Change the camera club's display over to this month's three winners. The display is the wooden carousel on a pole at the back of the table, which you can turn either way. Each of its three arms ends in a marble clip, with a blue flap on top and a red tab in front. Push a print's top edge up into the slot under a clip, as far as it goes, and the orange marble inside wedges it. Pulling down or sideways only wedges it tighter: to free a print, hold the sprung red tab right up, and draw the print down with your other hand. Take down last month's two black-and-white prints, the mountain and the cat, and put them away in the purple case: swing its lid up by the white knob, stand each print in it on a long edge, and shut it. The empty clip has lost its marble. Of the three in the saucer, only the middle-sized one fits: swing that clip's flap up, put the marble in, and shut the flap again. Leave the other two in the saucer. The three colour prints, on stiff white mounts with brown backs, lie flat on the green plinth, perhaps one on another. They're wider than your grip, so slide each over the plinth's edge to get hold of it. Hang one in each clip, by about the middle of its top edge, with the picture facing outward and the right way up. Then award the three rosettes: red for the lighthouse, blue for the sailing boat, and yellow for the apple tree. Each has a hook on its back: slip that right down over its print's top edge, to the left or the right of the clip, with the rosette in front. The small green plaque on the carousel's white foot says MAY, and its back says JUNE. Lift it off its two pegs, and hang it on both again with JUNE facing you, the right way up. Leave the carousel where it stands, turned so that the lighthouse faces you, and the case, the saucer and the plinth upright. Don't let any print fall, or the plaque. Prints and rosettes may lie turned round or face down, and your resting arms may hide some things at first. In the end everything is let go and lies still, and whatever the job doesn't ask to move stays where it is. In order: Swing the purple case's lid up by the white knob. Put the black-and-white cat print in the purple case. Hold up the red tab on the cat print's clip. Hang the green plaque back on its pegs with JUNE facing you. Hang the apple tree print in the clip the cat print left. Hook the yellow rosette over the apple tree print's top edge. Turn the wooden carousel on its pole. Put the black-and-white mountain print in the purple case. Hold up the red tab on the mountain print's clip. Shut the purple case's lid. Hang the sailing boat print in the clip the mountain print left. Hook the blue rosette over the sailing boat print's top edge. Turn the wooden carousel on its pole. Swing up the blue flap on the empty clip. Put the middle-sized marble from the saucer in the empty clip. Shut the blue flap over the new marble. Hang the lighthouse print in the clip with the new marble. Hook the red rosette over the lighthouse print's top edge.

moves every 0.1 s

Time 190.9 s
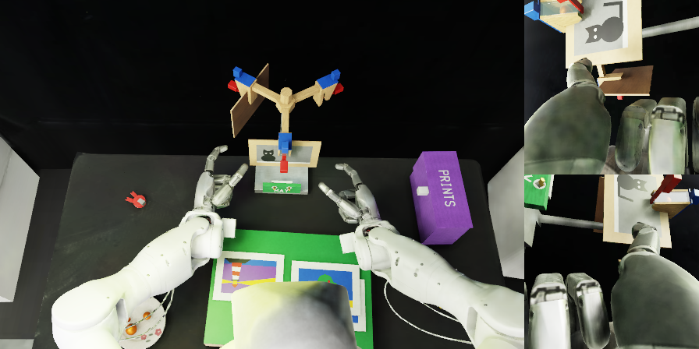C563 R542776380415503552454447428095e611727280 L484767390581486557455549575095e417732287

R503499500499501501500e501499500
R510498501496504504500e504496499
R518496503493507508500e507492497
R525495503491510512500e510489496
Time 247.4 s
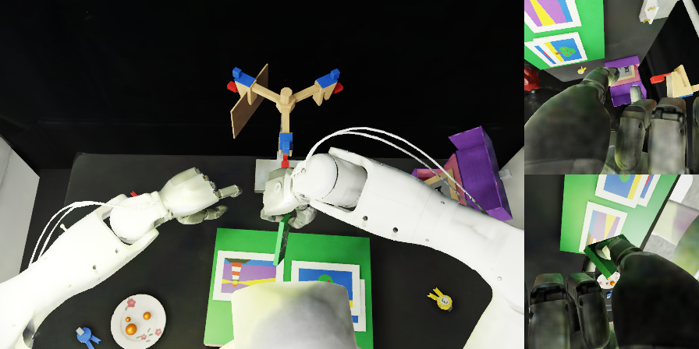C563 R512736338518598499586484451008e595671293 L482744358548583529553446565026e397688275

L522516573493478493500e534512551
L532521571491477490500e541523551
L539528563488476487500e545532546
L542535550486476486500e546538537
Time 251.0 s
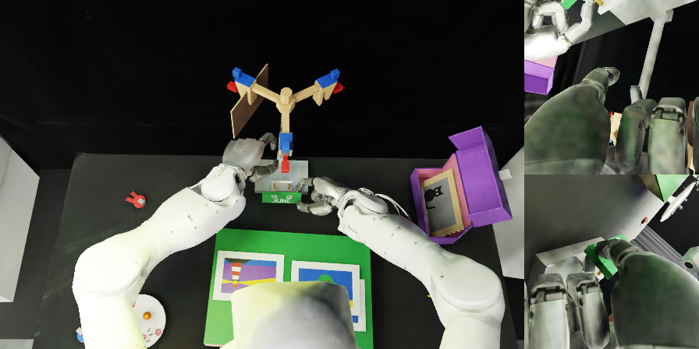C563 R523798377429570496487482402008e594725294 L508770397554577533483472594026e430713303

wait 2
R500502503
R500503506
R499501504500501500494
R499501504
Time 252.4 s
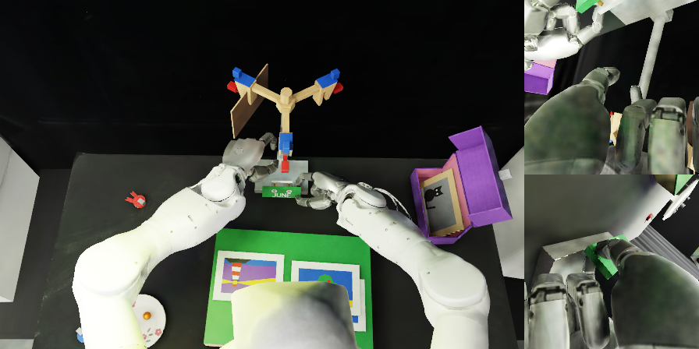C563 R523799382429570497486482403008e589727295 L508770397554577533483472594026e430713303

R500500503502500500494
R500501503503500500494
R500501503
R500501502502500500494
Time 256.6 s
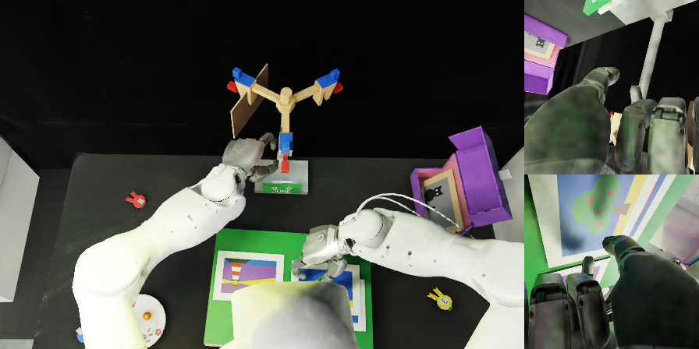C563 R528789321491593463584487447024e605695293 L508770397554577533483472594026e430713303

hold
hold
hold
R500500500501500500540
R500500499501500500540
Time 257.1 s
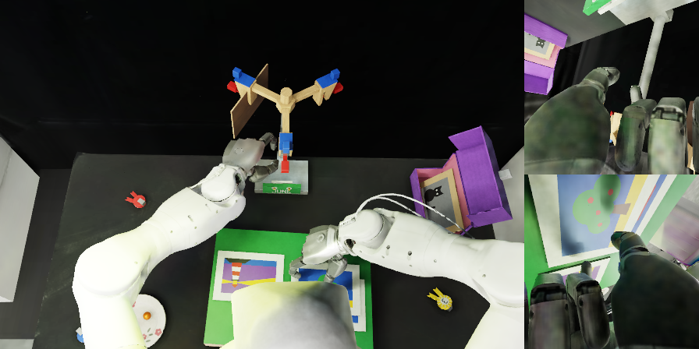C563 R528789321491593464584487447053e605695293 L508770397554577533483472594026e430713303

R500500500500500500540
R500500500500500500533
R500506499500500499518
R500512499500501499506
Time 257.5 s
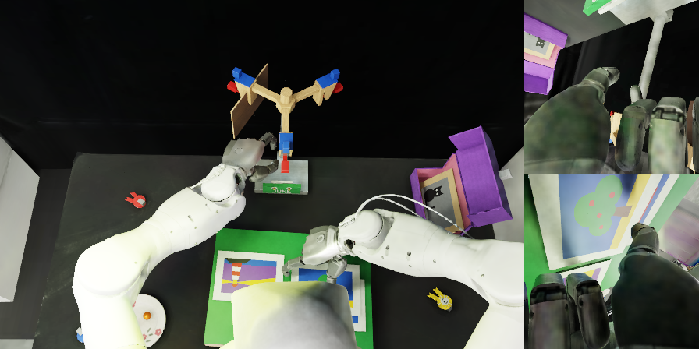C563 R528791321491593464584487447092e605696293 L508770397554578533483472594026e430713303

R499514499501502499500
R499511499
R501505499
R503502499
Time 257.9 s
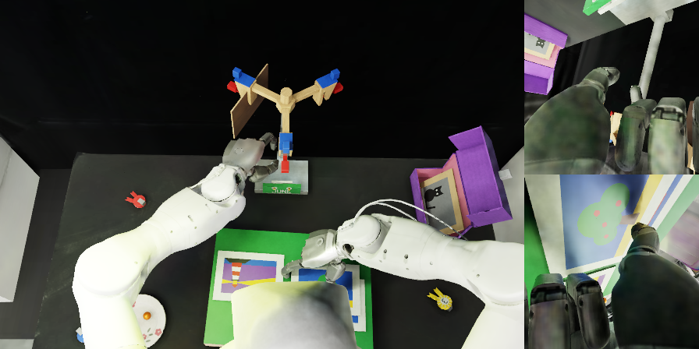C563 R528795320492593464583487445092e604697294 L508770397554578533483472594026e430713303

R503502499
R503502499
R508501497
R512500496
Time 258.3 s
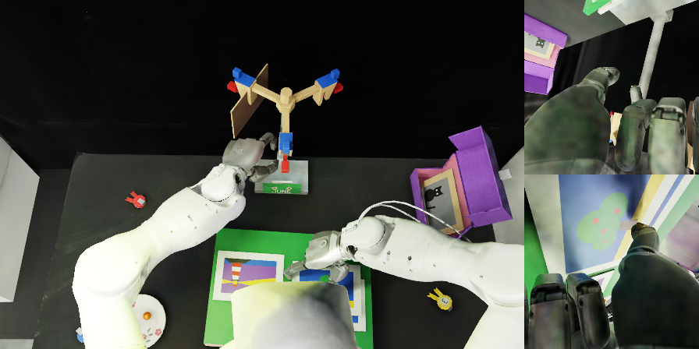C563 R531795320491593465583487445092e606697293 L508770397554578533483472594026e430713303

R513500496
R514500496500500499500
R514500495
R514500495
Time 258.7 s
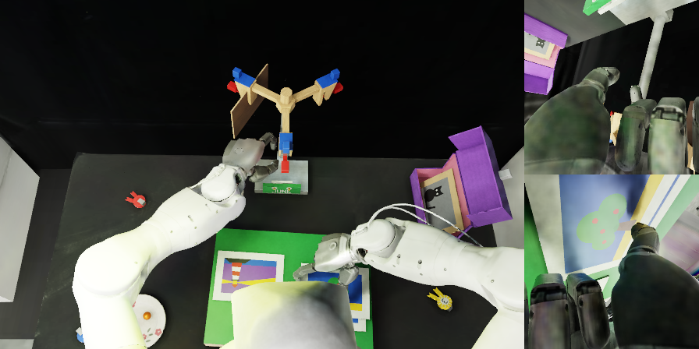C563 R536795318492593465583486445092e609696290 L508770397554578533483472594026e430713303

R512501496
R512501496500500499500e503493497
R513500496e504492496
R513500496
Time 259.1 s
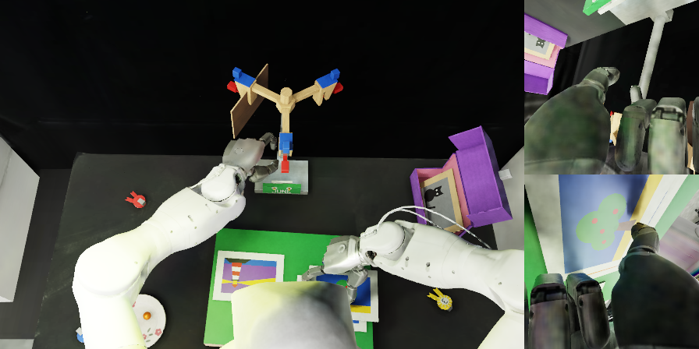C563 R541795316492593465582486445092e611694288 L508770397554578533483472594026e430713303

R513500496500500499500
R512500496
R511501496
R510501496501500499500
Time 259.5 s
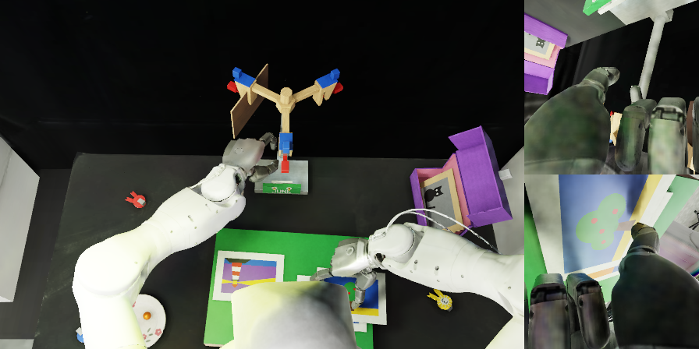C563 R546795315493593465582486445093e614693286 L508770397554578533483472594026e430713303

R509500497
R506500499
R503501499
R502501499
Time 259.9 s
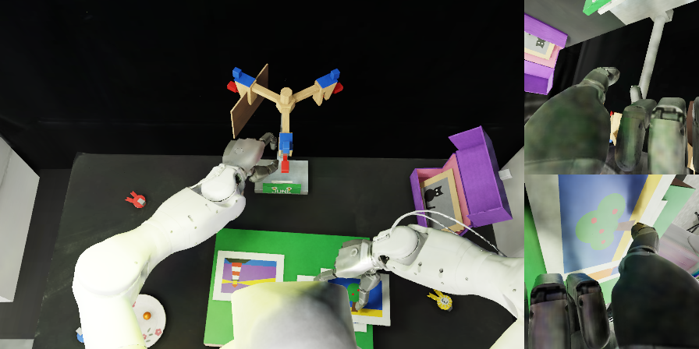C563 R548795314493594465582485445093e615692285 L508770397554578533483472594026e430713303

R501496499e498493501
R501492499e498490501
R498489501500500500460
R498487501500500500460
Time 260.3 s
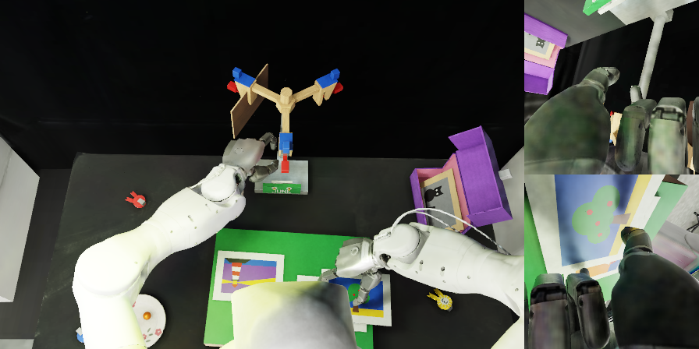C563 R548791314494594465582485445060e615689285 L508770397554578533483472594026e430713303

R498486500500500500460
R499490500500500500471
R500496500500500500487
hold
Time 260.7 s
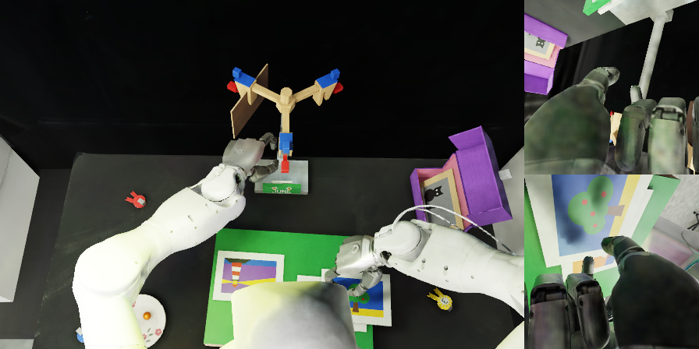C563 R548788314494594465582485445022e616688283 L508770397554578533483472594026e430713303

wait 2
R503500502499504499500e502500498
R511500506496512498500e507501492
R522500511493523497500e514502485
R533500512489532495500e519503477
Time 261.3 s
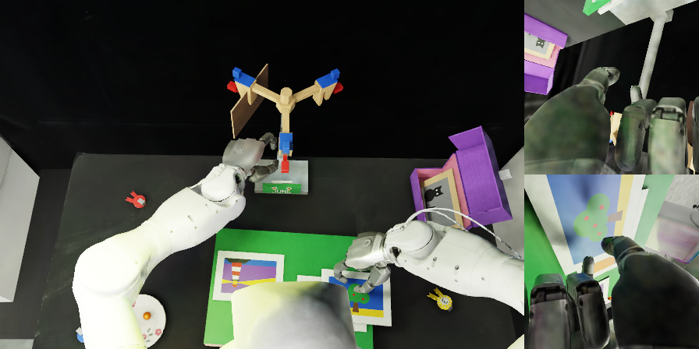C563 R554788317488591459565476427022e620688278 L508770397554578533483472594026e430713303

R540499508485536495500e522504472
R544500502482538496500e522506468
R544500494480537497500e521507465
R540499486479534500500e519508464
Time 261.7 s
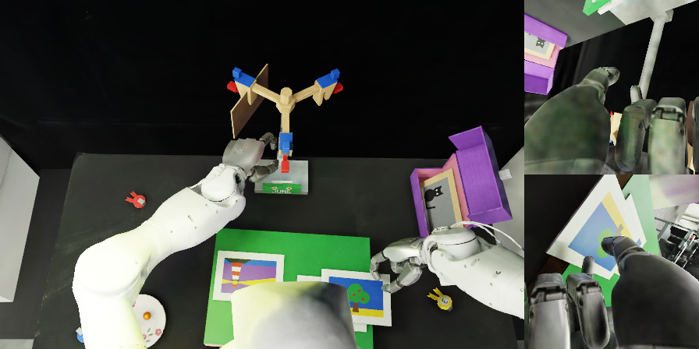C563 R571788317469580449522454414022e628690266 L508770397554578533483472594026e430713303

R533498481479529502500e515509466
R525497480481523503500e511508471
R516497484486516503500e508506478
R509498490492509502500e504504487
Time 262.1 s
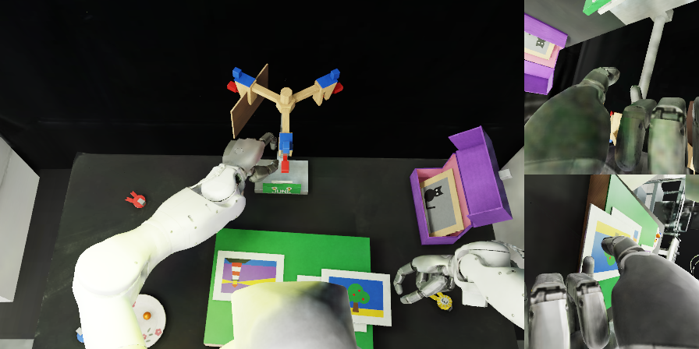C563 R582786309446562444495431428022e633694254 L508770397554578533483472594026e430713303

R504499496497503501500e501501495
hold
hold
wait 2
R500501500499501500500e500500501
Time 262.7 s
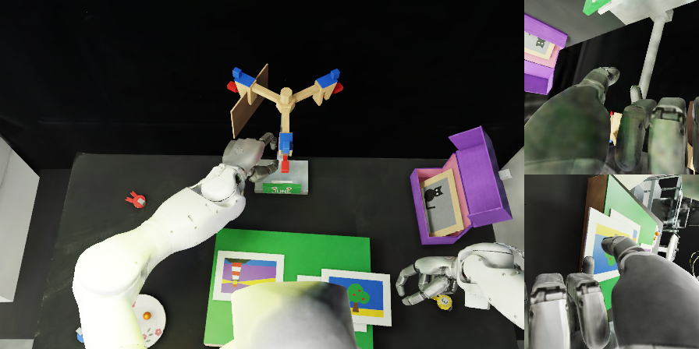C563 R583786308444561443494429430022e633694253 L508770397554578533483472594026e430713303

R500503499496503500500e499500503
R501505498492506500500e498500506
R501508497489509500500e497501509
R501510496486511500500e497502511
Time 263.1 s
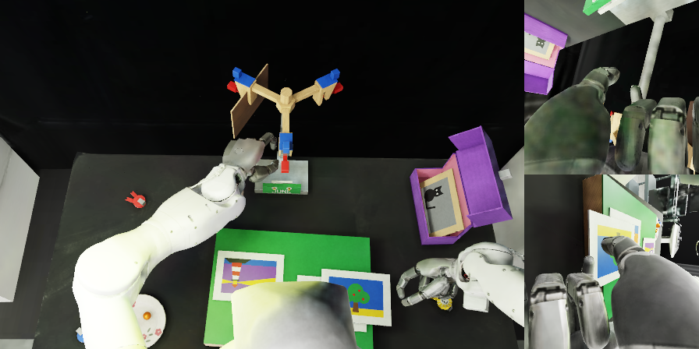C563 R583789307438553442487420441022e632694256 L508770397554578533483472594027e430713303

R501511494483512500500e496503513
R499511493482512500500e495505514
R497510493481512501500e495506515
R496510493481512502500e494507515
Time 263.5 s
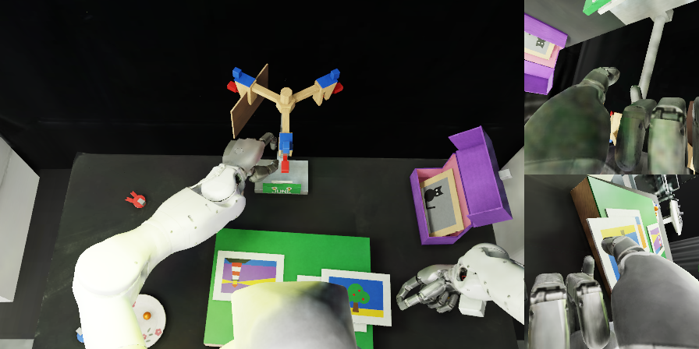C563 R582793304426535443480407468022e630696262 L508770397554578533483472594027e430713303

R495509493481511502500e494508515
R494507493482510503500e494508514
R493506494484509503500e494508512
R493505495486507503500e495508510
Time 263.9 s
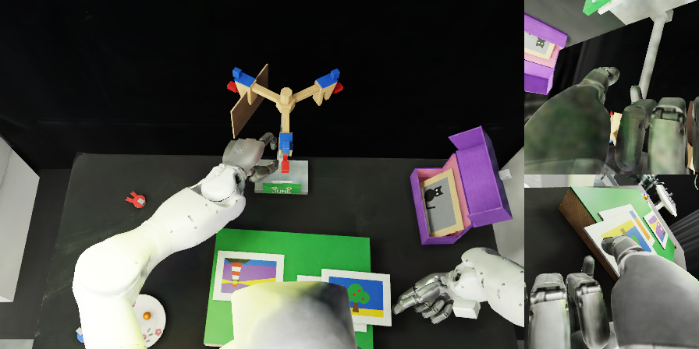C563 R580796302417518448482402496022e628700267 L508770397554578533483472594027e430713303

R493503496488506503500e495507508
R495502497491504502500e496505506
R497502499495502501500e498503503
Re499501501
